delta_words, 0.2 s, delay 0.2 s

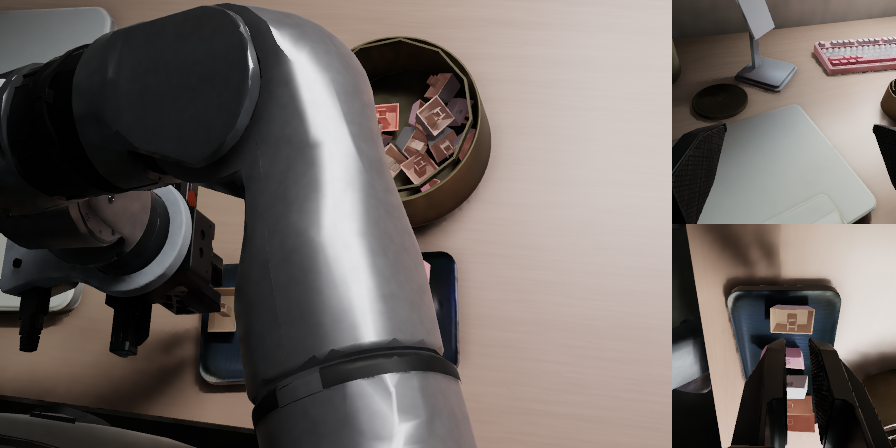R -234 660 192, 9 100 -4, 4 3 100, 11. L -459 518 231, 51 26 82, 86 -3 -52, 82. Camera 708, -22 92 32, 97 23 0

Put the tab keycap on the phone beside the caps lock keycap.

R right 13 up 18 away 14 tipaway 0 close 1 L right 0 tipaway 0
